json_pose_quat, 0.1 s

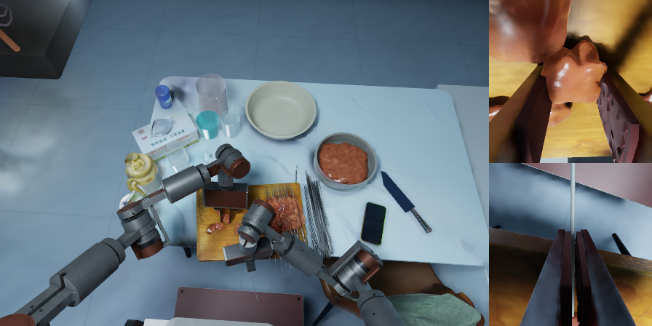R 320 -26 40, 0 0 -100, -30 95 0, 2. L 465 60 41, -39 0 -92, 0 -100 0, 24. Camera 42 -32 1258, 47 3 -88, 6 -100 0
{"right": {"position": [0.320, -0.026, 0.040], "rotation": [0.002, 0.154, -0.988, 0.000], "gripper": 0.002}, "left": {"position": [0.465, 0.060, 0.041], "rotation": [0.001, -0.980, -0.003, 0.197], "gripper": 0.024}}

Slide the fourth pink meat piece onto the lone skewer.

{"right": {"gripper": 0.000}, "left": {"position": [0.465, 0.060, 0.044], "gripper": 0.018}}
